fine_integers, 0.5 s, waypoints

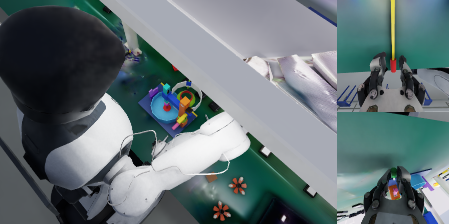R 178 -127 32, 10 33 -94, -11 94 32, 16. L 169 432 56, 25 -2 -97, -9 -100 0, 33. Camera 54 -318 1131, 24 25 -94, 71 -70 0
17803,-12745,3191,-1317,29769,5068,1583,16908,43185,5576,31062,-1391,3954,3270

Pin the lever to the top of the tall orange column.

21242,-11486,13139,682,27461,13217,0,16898,43252,5576,31084,-1376,3943,3178
